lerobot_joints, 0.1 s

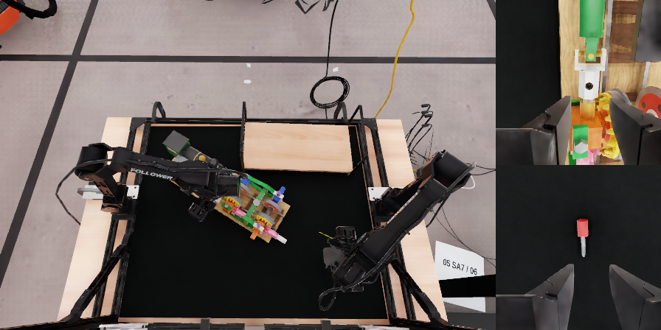R joints 46 89 53 -52 3 46, -182 -274 72, 1 9 -100, 100 1 1, 25. L joints -2 102 73 -58 -8 -150, 13 126 99, 14 -7 -99, 84 -53 16, 26. Camera -297 6 1043, 41 1 -91, 1 -100 -1
{"right_j1.pos": 46.5, "right_j2.pos": 88.5, "right_j3.pos": 53.1, "right_j4.pos": -51.6, "right_j5.pos": 3.4, "right_j6.pos": 45.7, "right_grip.pos": 31, "left_j1.pos": -1.8, "left_j2.pos": 101.5, "left_j3.pos": 72.9, "left_j4.pos": -57.9, "left_j5.pos": -8.1, "left_j6.pos": -149.5, "left_grip.pos": 33}

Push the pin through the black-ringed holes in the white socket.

{"right_j1.pos": 46.8, "right_j2.pos": 88.4, "right_j3.pos": 52.2, "right_j4.pos": -50.4, "right_j5.pos": 3.1, "right_j6.pos": 45.7, "right_grip.pos": 31, "left_j1.pos": -1.8, "left_j2.pos": 101.5, "left_j3.pos": 72.9, "left_j4.pos": -57.9, "left_j5.pos": -8.1, "left_j6.pos": -149.5, "left_grip.pos": 32}
